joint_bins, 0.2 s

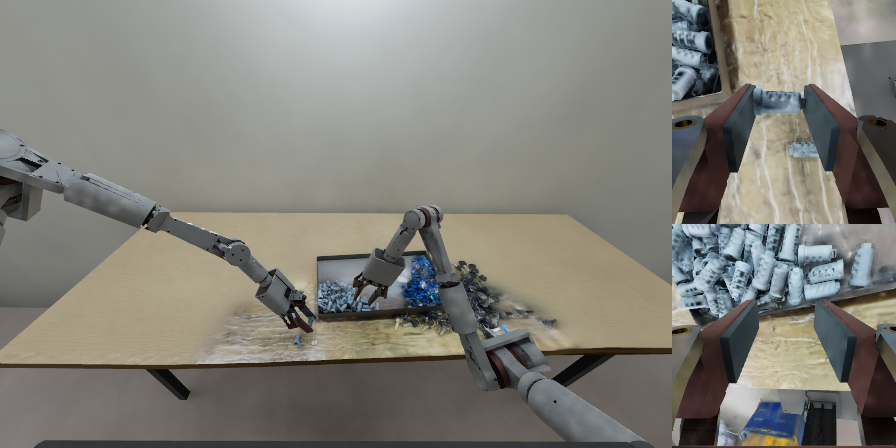R joints 143 -93 -107 -81 32 122 45, 538 -84 86, 4 28 -96, -19 -94 -29, 39. L joints -26 72 48 -111 -138 20 50, 477 77 59, -7 -51 -86, -99 12 1, 32. Torso joints 634. Base. Head 0 36. Camera 109 0 679, 81 0 -59, 0 -100 0

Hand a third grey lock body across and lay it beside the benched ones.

134 128 122 135 123 131 129 131 120 134 136 123 129 126 122 0 128 128 128 128 128 128
